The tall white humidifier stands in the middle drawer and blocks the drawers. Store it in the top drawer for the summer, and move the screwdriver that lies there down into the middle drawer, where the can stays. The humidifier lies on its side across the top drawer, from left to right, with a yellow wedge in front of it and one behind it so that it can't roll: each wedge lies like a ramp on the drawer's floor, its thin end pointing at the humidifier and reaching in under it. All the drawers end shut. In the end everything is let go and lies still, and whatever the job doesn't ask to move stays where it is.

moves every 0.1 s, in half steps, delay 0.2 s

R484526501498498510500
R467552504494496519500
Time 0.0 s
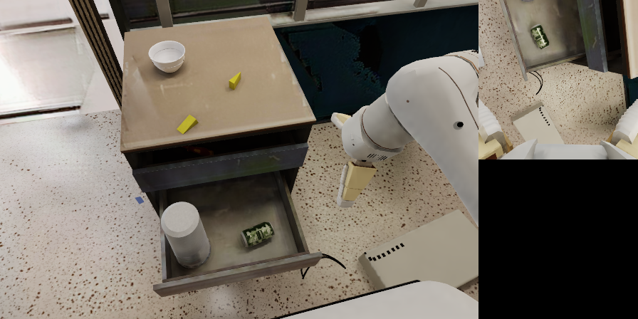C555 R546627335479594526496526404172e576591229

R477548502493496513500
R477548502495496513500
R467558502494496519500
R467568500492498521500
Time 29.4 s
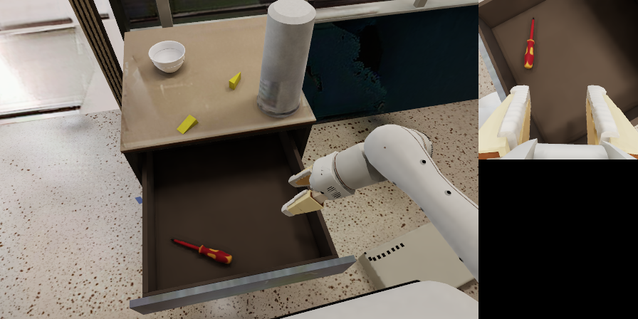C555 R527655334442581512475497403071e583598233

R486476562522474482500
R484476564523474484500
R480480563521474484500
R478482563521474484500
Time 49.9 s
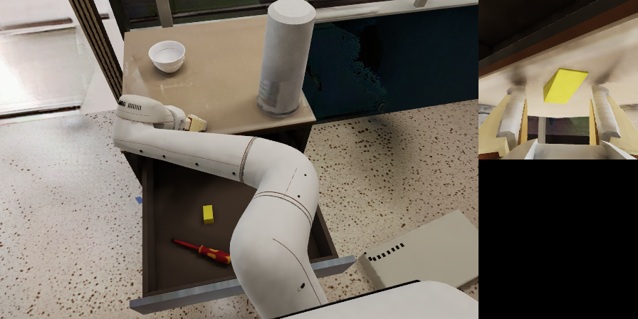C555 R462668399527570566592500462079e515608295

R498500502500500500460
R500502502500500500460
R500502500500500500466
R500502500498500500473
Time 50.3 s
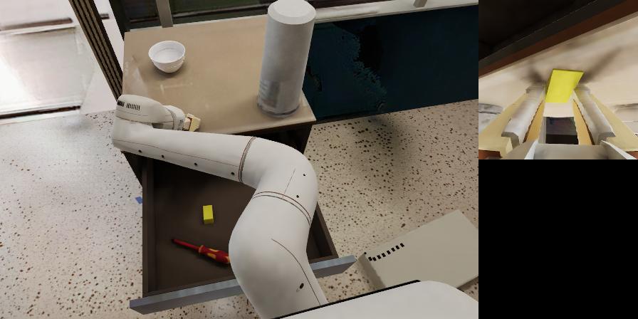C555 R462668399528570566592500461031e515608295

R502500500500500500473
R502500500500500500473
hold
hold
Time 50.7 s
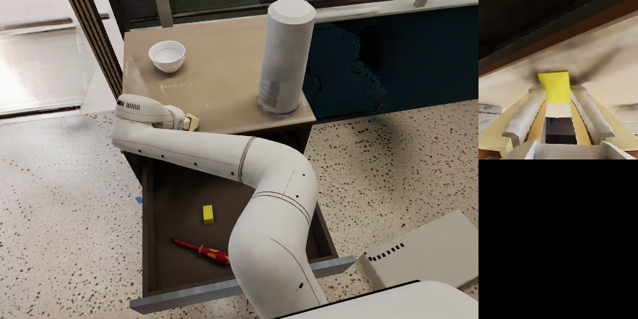C555 R462668399527570566592500461028e515608295

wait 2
R496476487
R493452474
R495450454502492502490
R498462438501488504490
R505468440501488504490
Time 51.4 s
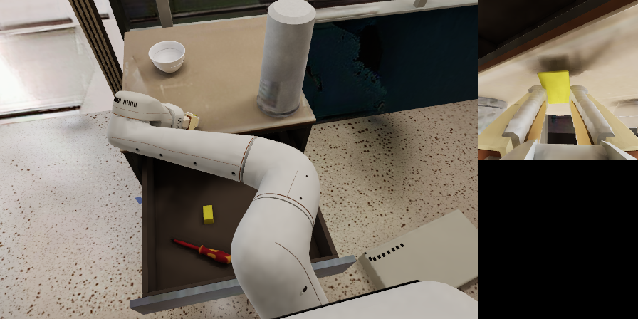C555 R462664395527571565592500462028e517606293

R509482441501486504490e550464453
R513494433501484504490e557464448
R511494433502484502490
R509516443502484502490
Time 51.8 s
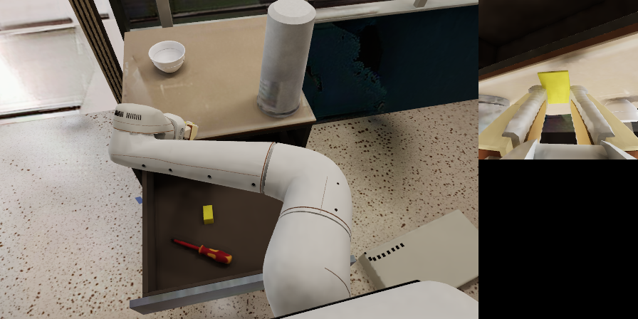C555 R464660381518571568596502472028e528599284

R511538451504482503490
R514544458504482501490
R514550472502484498490
R511560486502484498490
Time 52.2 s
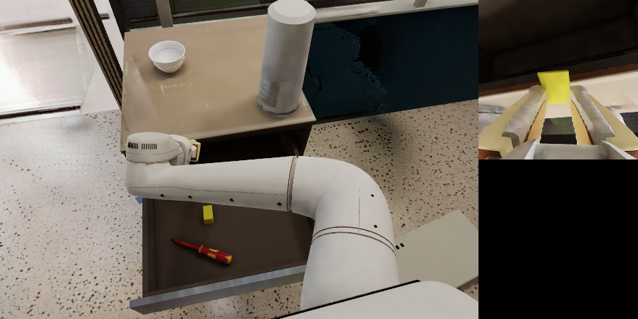C555 R465666371509571570599504483028e536595277

R508564489502486498490
R509566496502488498490
R506570501502486498490
R507572503501486496490
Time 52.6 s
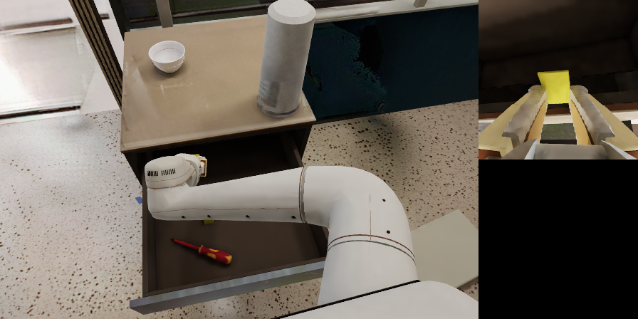C555 R467680368501570572600503496028e540595275

R505570507499486496490
R504572511498486498490
R506572511500488498490
R506572513501488496490
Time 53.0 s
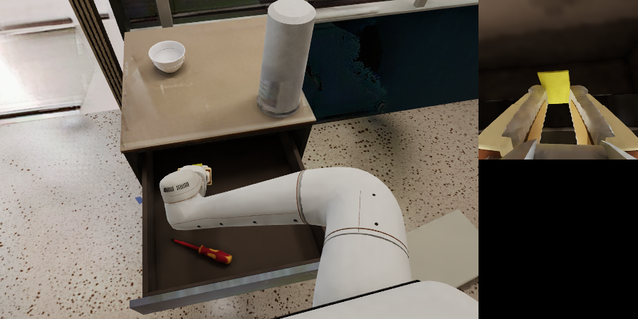C555 R467694369494570572600502506028e539597278

R504572513499486496490
R506568513498488498490
R508544512498494498490
R505536505
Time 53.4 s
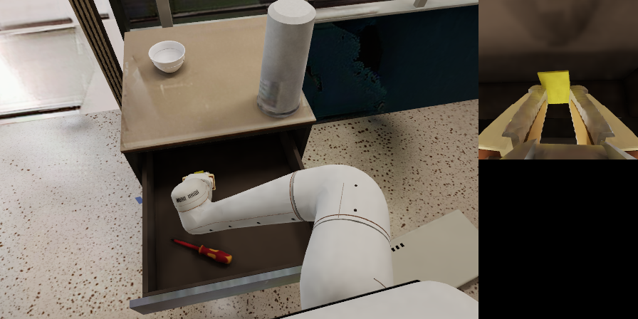C555 R468708372488570571599500516028e537600283

R501534504500498500490
R502536502
R502530500
R498524500500498500490
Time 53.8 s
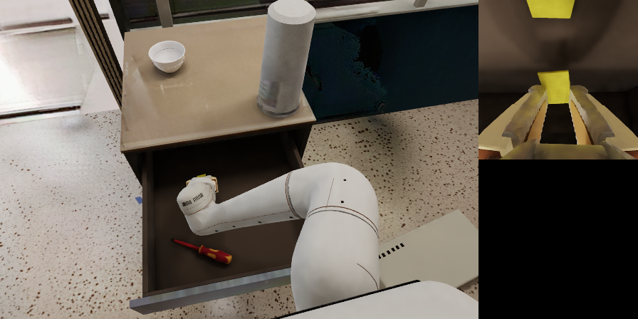C555 R469715373488570570599500517028e535602287

R496518499
R498516500
R498514500498498500490
R496512499
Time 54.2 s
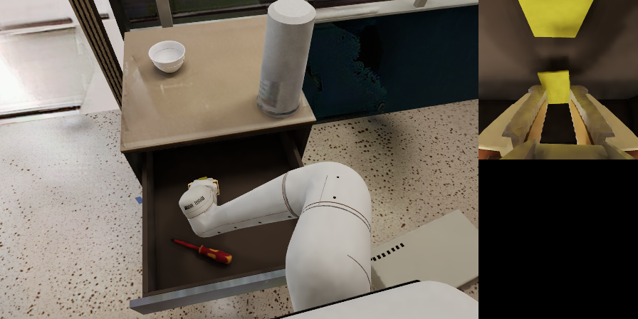C555 R469718373488570570598500517028e534604289

R498510500
R498510502
R500508502
R500504502
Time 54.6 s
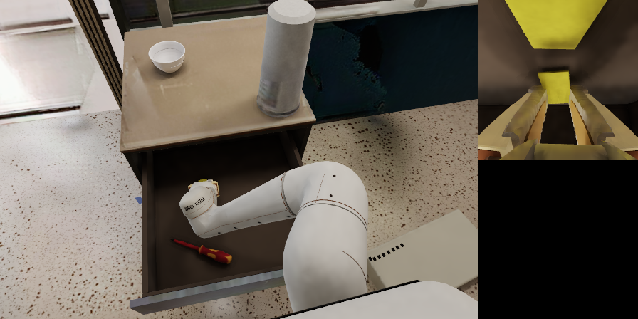C555 R469721373487571570598500518028e533605290

hold
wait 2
R498502500502498500540
R498502500500498500540
R498502498500500500540
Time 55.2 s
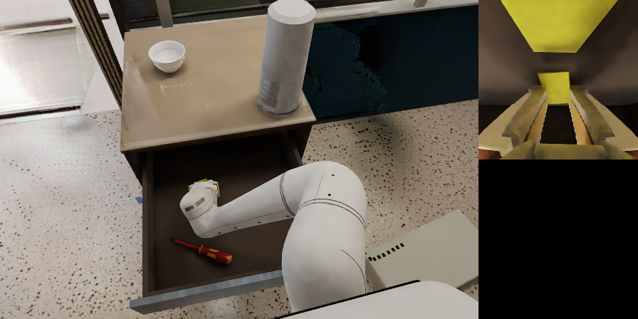C555 R469721373487570570598500518031e533605290

R498498500500500500540
R498500500500498500540
R498500500500498500540
R500498500500500500540
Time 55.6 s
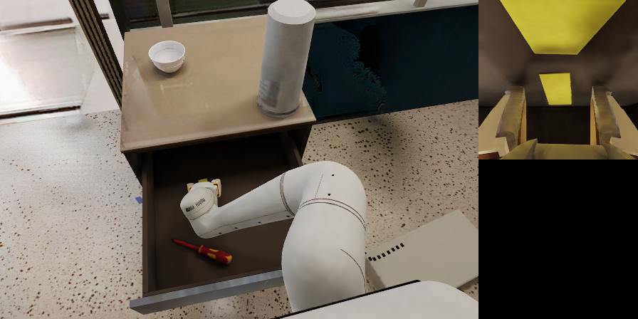C555 R469721373487571570598500519099e533605290

R500498500500500500540
R500500500500500500540
R500500500500500500527
R500500500500500500512
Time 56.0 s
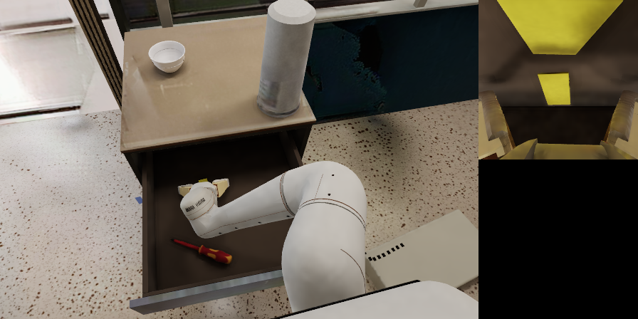C555 R469721373487571570598500519159e533605290

hold
hold
hold
hold
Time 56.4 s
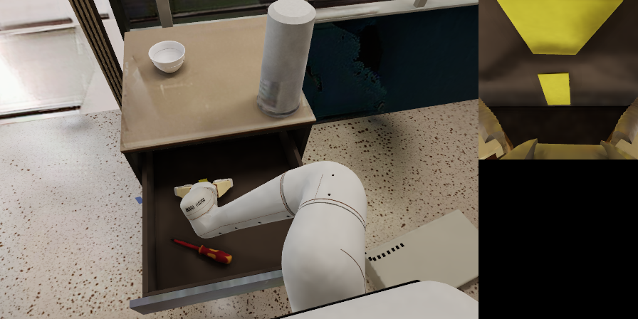C555 R469721373487571570598500519171e534604289

R502468488500502502500
R506438477499504504500
R504432480499510518500
R505446485496516530500
R514456490494518531500
R515460495492520531500
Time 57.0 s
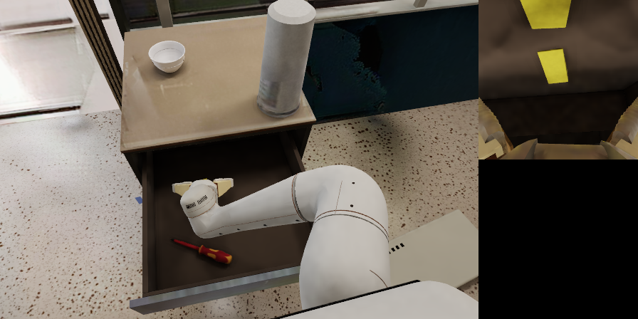C555 R469712369484571569599509513171e539601283

R517462497492520531500
R515460499492520531500
R520458500492522529500
R520456500492522531500
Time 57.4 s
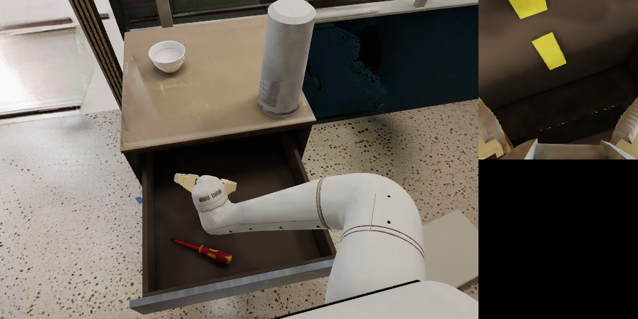C555 R472704368478571567595532498171e547598277

R522456502492522531500
R526456503492522529500
R526456503492522529500
R527454505492522531500
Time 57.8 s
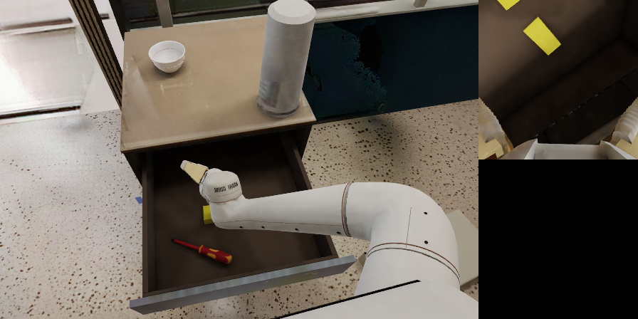C555 R476695368472569566582553479171e554596270

R529454508492522531500
R533452508490522529500
R537450509490522529500
R540450514492522529500
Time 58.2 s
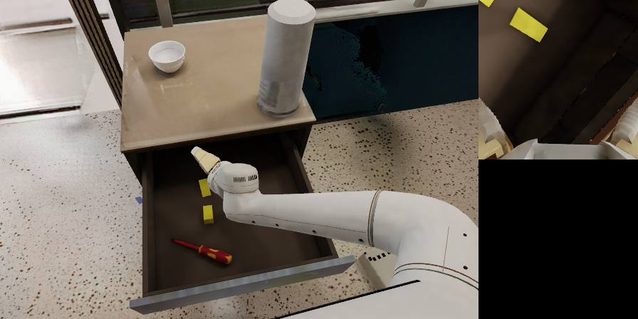C555 R480687369468568566567566465171e560595264

R542450514492524529500
R544450515492524531500
R544446515492522531500
R548446515490522529500
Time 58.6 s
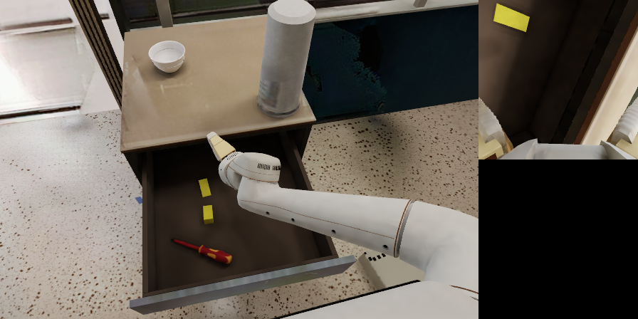C555 R488676371463565567541576449171e565594256

R548444517490522529500
R549444520492522529500
R551444520492522529500
R553444520492522531500
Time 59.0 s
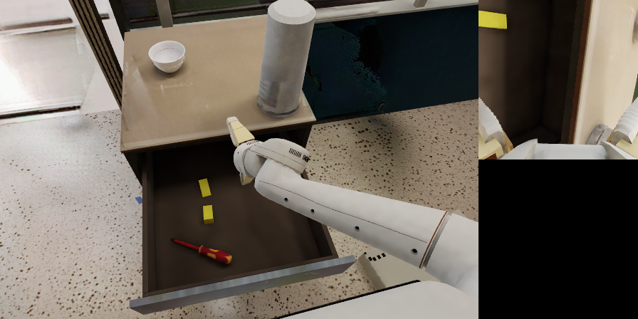C555 R496666374460562568516577439171e569593250

R553440522492522531500
R555440523492522531500
R557442523492520531500
R559444523492520531500
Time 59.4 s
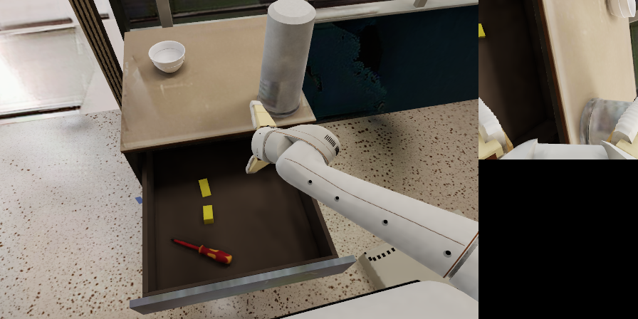C555 R504655377457557570491574434171e571593246

R560442526492520531500
R558442525492518531500
R560440526492518533500
R560440528492516533500
